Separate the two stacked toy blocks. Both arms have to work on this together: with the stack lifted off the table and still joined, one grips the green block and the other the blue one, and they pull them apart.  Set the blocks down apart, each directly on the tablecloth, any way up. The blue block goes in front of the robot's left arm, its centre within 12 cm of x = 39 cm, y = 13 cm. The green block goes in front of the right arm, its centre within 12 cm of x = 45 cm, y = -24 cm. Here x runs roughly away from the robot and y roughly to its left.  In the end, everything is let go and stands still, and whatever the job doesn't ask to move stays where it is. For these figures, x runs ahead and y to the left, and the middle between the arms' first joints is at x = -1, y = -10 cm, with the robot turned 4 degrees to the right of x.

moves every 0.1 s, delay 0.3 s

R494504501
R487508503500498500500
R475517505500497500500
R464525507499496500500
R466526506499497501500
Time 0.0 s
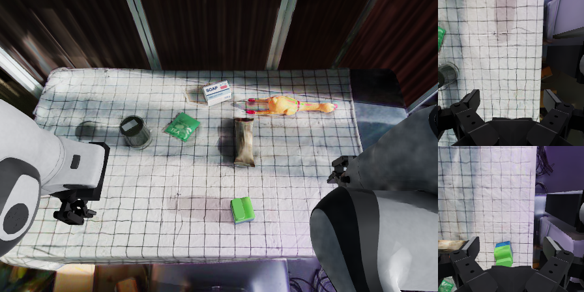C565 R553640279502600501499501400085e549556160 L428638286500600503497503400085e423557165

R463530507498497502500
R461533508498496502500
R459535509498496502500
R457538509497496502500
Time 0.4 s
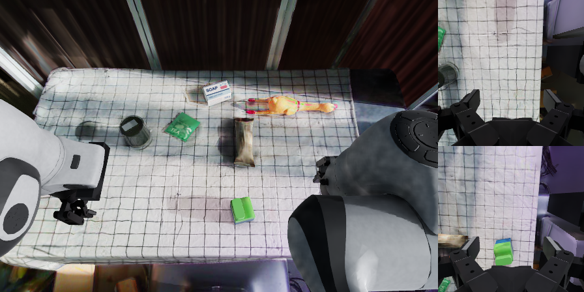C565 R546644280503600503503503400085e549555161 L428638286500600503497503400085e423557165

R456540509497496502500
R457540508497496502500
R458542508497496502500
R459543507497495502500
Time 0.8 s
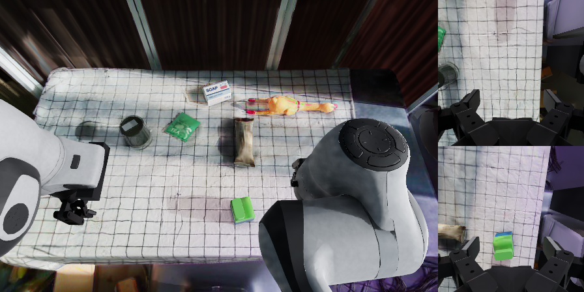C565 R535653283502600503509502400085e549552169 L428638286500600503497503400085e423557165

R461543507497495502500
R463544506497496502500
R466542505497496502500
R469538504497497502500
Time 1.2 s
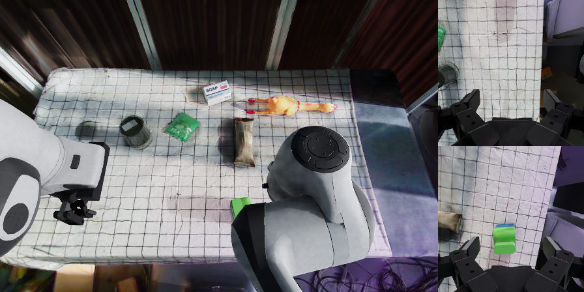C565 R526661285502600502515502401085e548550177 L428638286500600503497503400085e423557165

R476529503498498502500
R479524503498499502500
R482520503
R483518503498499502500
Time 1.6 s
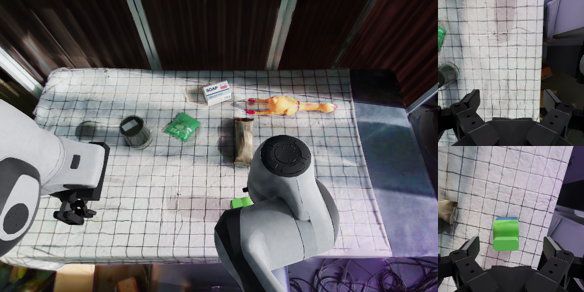C565 R518673287502600501521501402085e547548188 L428638286500600503497503400085e423557165

R483518502
R485516502
R485515502
R486515502498500501500
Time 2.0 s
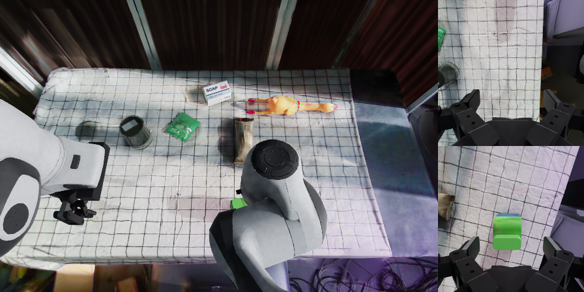C565 R515677287501600501523501403085e546548193 L428638286500600503497503400085e423557165

R486515502
R488513502
R489512502
R490511502
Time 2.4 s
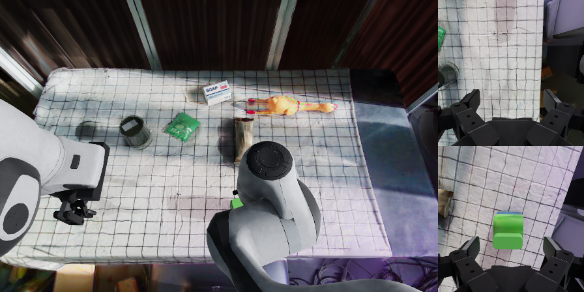C565 R513679287501600501524501403085e545548196 L428638286500600503497503400085e423557165

R491509501
R491508501
R492507501
R492506501
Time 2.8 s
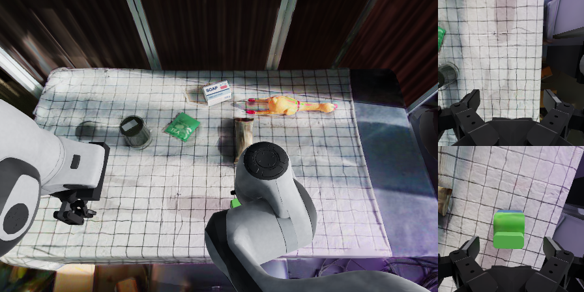C565 R512681288501600500524500403085e545548198 L428638286500600503497503400085e423557165

R493506501
R493506501
R495505501
R498503501
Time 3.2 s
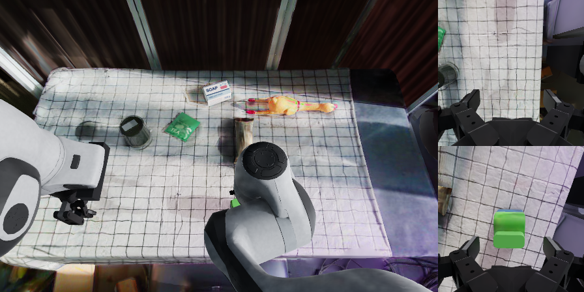C565 R511681288500600500524500403085e544548199 L428638286500600503497503400085e423557165

hold
hold
R502498500
R502498499
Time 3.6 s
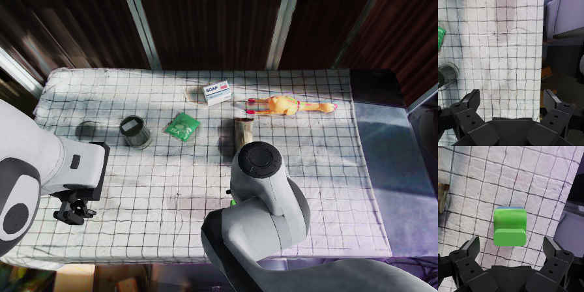C565 R510683288500600499523499403085e544548202 L428638286500600503497503400085e423557165

R502498499
R502498499
R502498499
R502498499
R502498499
R502498499
R502505500
R501511500
R501524500500501500500
R501536500
R500547500
R500554500
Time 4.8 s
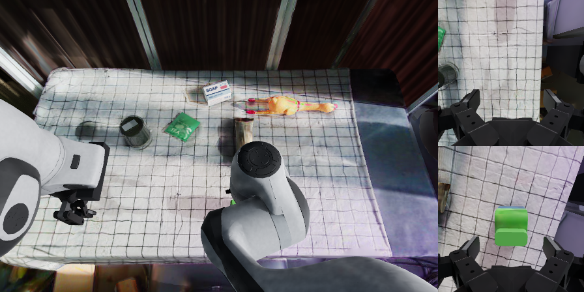C565 R510683288500600500523500403085e544548203 L428638286500600503497503400085e423557165

R500551501
R501546502
R502535502
R502526504
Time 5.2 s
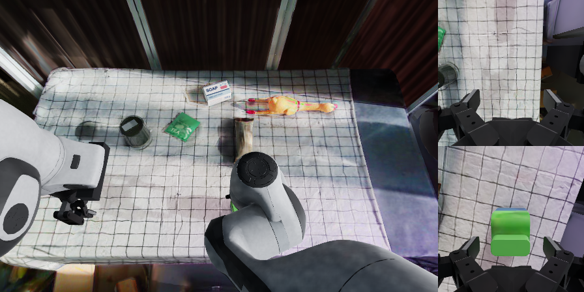C565 R509694288500600501522501403085e542550211 L428638286500600503497503400085e423557165

R502517505
R501512506
R501509506 L503502501
R501508505 L506504501500500498500
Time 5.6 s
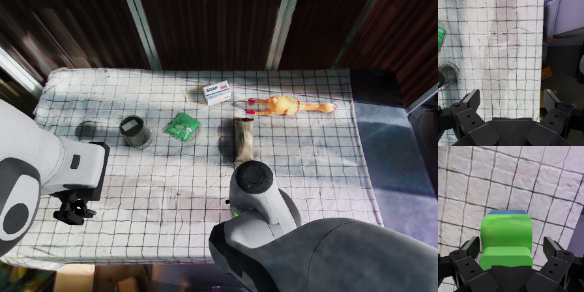C565 R509702287500600499522499402085e541552220 L428638286500600503497503400085e423557165

R501507505 L514508503500500496500
R501507505 L521513504500500493500
R501508505500500500460 L530520506499500490500
R501508505500500500460 L536526507498499488500
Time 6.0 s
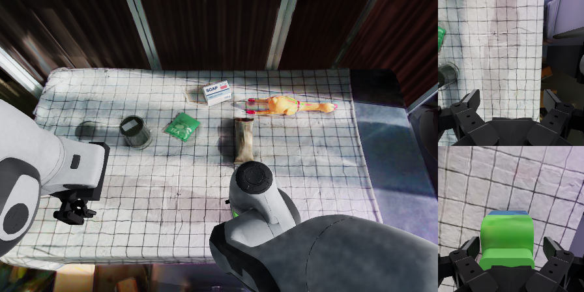C565 R509703287500600500522500402085e541553221 L428638286501600503497503400085e423556165

R501508504500500500460 L538531508497499487500
R501506503499500500460 L538532508497499486500
R500497501499500501460 L538533508497499486500
R500490501499500502460 L537532508497500486500
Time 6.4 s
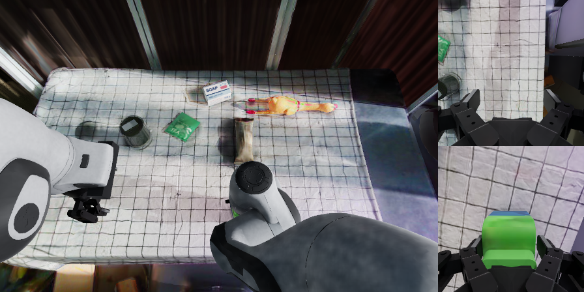C565 R509703288500600500522500402060e541553222 L437641287510599504498505400085e422555167

R499483500498502508460 L537532507498500485500
R496476499497503514490 L536532507498500485500
R493468499497503519490 L536532506498500484500
R492461498498503522490 L535532505498500484500
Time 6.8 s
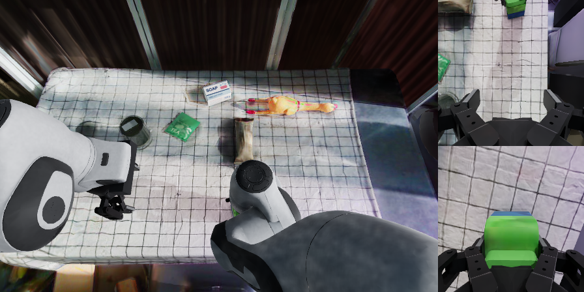C565 R509703289498600500521500402060e542553221 L448649290523597503499503400085e420553174

R487458498498503525490 L535533505498500484500
R483457498498504527490 L534533505498500483500
R479458499499504528490 L531533505498500484500
R476460501499504528490 L528532504498500485500
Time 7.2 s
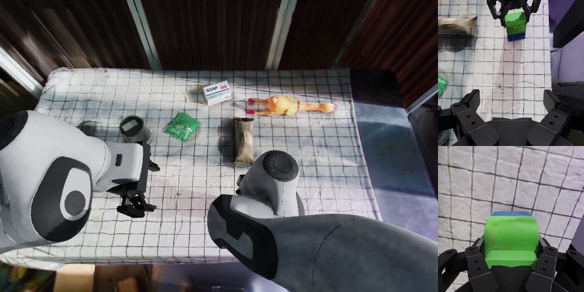C565 R508697290478598497515500401060e543552218 L458655292539592503500503400085e418551182

R474463503499504528490 L524530503498499487500
R473466504500504527490 L520526503498499488500
R476472503501503522490 L514521502498499492500
R477475503501502519490 L510518502499500493500
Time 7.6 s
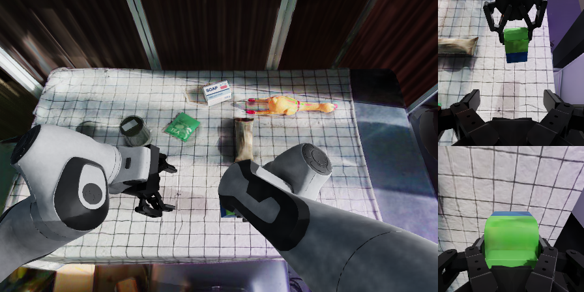C565 R503689291455589495509499400060e544550213 L467662293554584502501502400085e417549191

R478478502501501517490 L509514503499500494500
R478479502502501516490 L508512503500500495500
R480481503502501515490 L508512503500500496500
R481483504502501514490 L507511503499500496500
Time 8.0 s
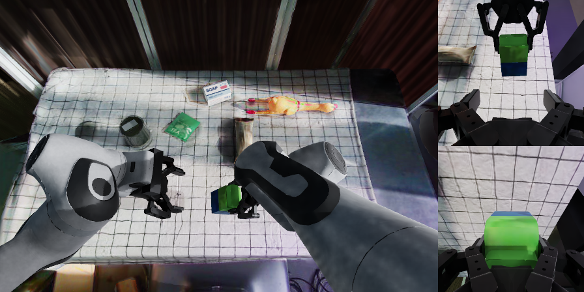C565 R498684292440580495505498400060e545550213 L471666293561579501501501400085e417548197

R482484504502501513490 L507512503499500496500
R482485505502501513490 L507512504499500496500
R485488504503501511490 L506510503499500497500
R486489504503500510490 L506509503499500497500
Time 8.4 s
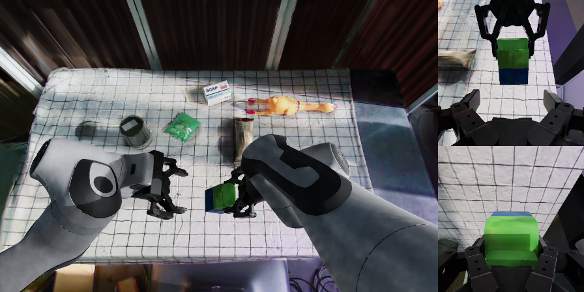C565 R495681293434575496503497400060e545550213 L472668293564577502502501400085e418548199

R487490504503500509490 L506508504499500497500
R488490503503500509490 L505507504
R489490503503500508490 L504507504
R490490503503500507490 L504506503
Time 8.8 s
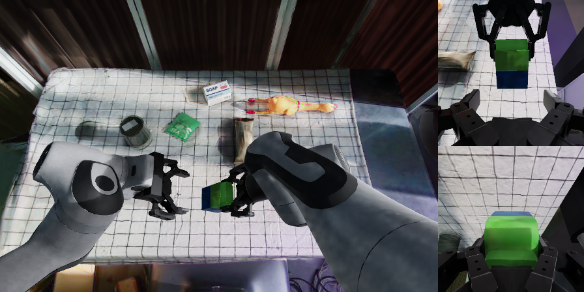C565 R494680293430572496502497400060e546550214 L473669293566575502502501400085e418548201

R490490503503499507490 L504506503
R489490503503499507490 L504505503
R491492503503500506490 L504505503
R495495502502500503490 L503505503
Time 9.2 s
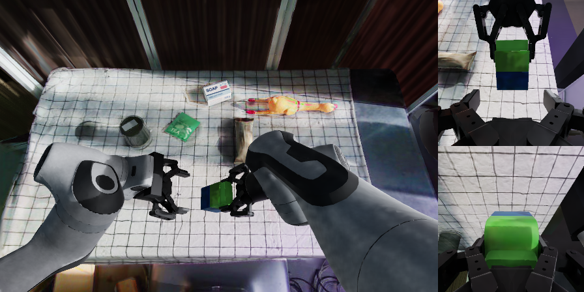C565 R493680293429570497502497400060e546550214 L473670293566575502502501400085e419548202

R498497501 L502504502
R499499500 L501503502
hold
hold
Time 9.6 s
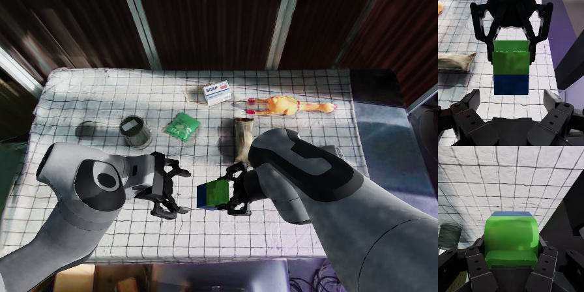C565 R491678294426567498502499400060e546550214 L474671293567574501502500400085e419548204

L500498499
L500498498
L500498498
L500498498
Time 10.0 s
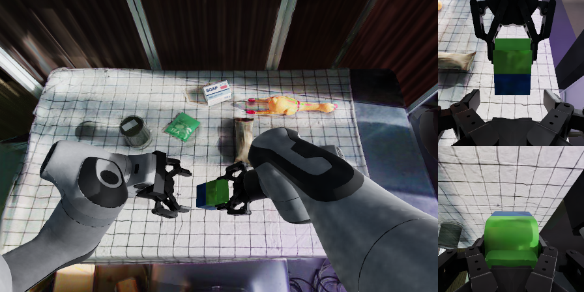C565 R491678294426567498502499400060e546550214 L474671294567574501502499400085e420548205

L500498498
L500498498
L500498498
L505504498
L510510498
L519522498
L524535497
L524542498500501503500
L522544499499501505500
L516536503499501505500
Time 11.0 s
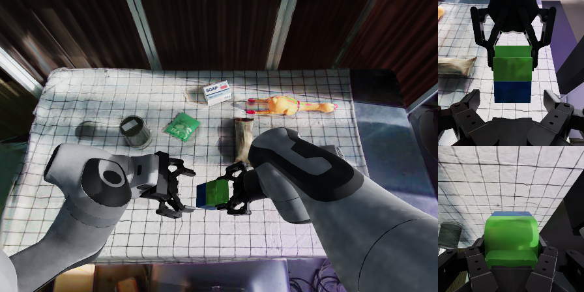C565 R491678294426567498502499400060e546550214 L479672294570571502503501400085e422548208

L512528507500500504500
L507519508500500504500
L504514508500500503500
L502510506500500503500
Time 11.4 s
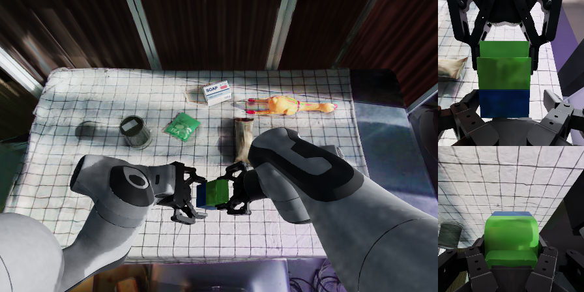C565 R491678294426567498502499400060e546550214 L485682292569572501502499400085e428549215

L501508506
L501508504
L501508504
L501508504
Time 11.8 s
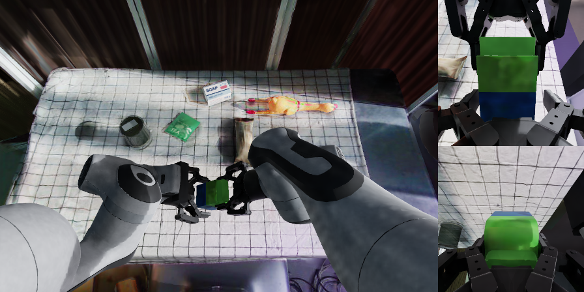C565 R491678294426567498502499400060e546550214 L486683293569573501502499400085e430550218

L500507504
L500506503500500502460
L500504502500500501460
L499502501500500501460
L499499501501500500460
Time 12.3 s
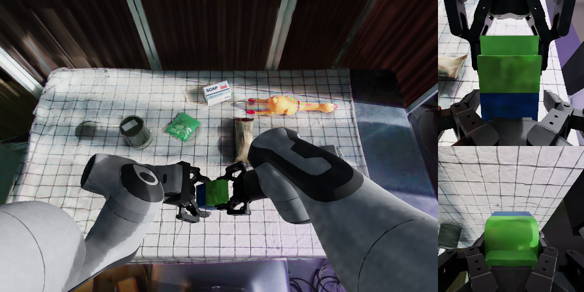C565 R491678294426567498502499400060e546550214 L486685293567574501502500400083e431550219

L499498500501500500460
L499498500500500500460
R502498499 L498499500500500500460
R503496499 L496500500
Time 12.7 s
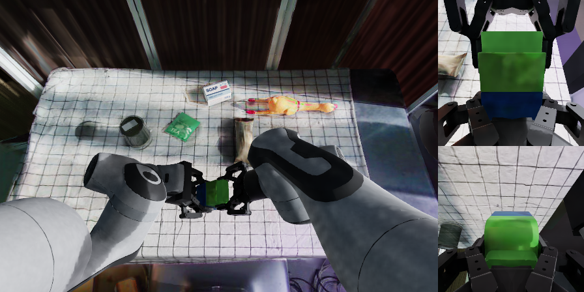C565 R491678294426567498502499400060e546550214 L487686294567574501501500400060e432550220

R507493499 L493503500
R511489499 L490506500
R518483499 L484511500
R525477499 L479516499
R529478499500500496490 L475516498500499504490
R529482497500499491490 L473513497499500509490
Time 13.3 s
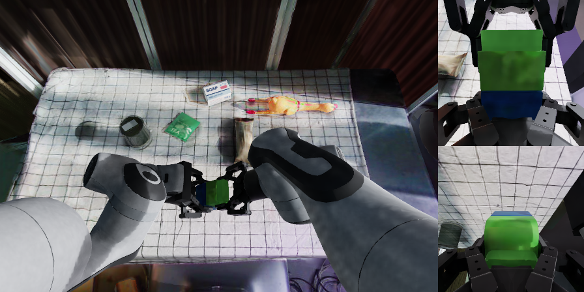C565 R491677294426567498502500400060e546550213 L486686294567575501501500400060e432550220

R527491496499499485490 L467509496499500515490
R525498497499499480490 L461505494498501520490
R525507501500499476490 L455503493498500523490
R524514503500499475490 L452500491499500524490
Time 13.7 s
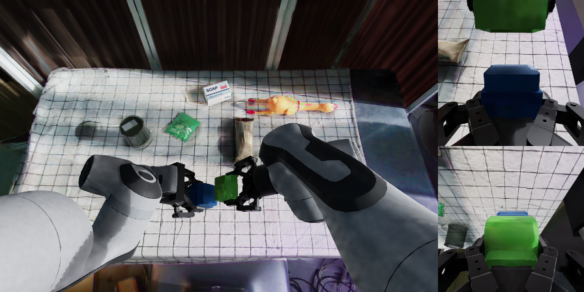C565 R498673296430571499501500400060e547549209 L478691295561580502502501400060e433551223

R522521505500499475490 L450498490500499523490
R522525507500499476490 L448496489500499522490
R516522506500499482490 L461494488500499515490
R515528508500499482490 L461495488500499515490
